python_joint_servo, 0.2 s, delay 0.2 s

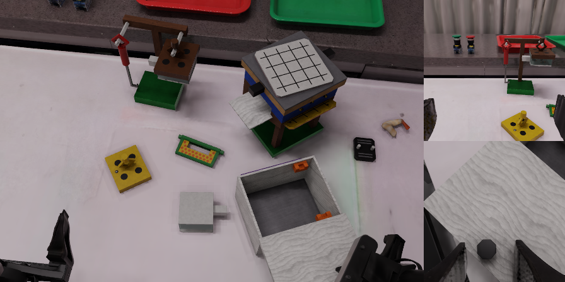R joints 19 57 -26 31 46 -65, 153 -153 123, 21 47 -86, 92 -39 1, 39. L joints 0 -1 2 4 5 -5, 179 292 201, 100 2 -5, 2 -100 -1, 100. Camera 2 15 752, 51 6 -86, 11 -99 0
right.servo_j([0.326, 0.994, -0.462, 0.538, 0.811, -1.138])
right.gripper.move(0.039)
left.servo_j([-0.009, -0.011, 0.036, 0.066, 0.087, -0.089])
left.gripper.move(0.100)

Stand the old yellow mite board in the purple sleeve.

right.servo_j([0.433, 0.978, -0.581, 0.338, 0.754, -1.108])
right.gripper.move(0.040)
